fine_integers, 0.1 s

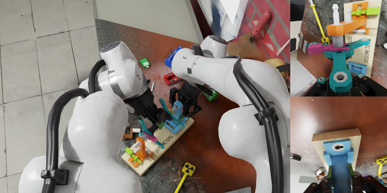R 551 -204 72, -25 41 -87, -85 -52 0, 35. L 494 -112 155, -41 -33 -85, 69 50 -53, 22. Camera 2 62 1208, 50 -13 -86, -25 -97 0
55074,-20412,7151,-24635,13797,6378,3509,49362,-11151,15509,-12710,-25187,7381,2190

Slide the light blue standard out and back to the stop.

55246,-20721,7150,-24635,13839,6296,48,49488,-11325,15507,-12690,-25220,7405,20
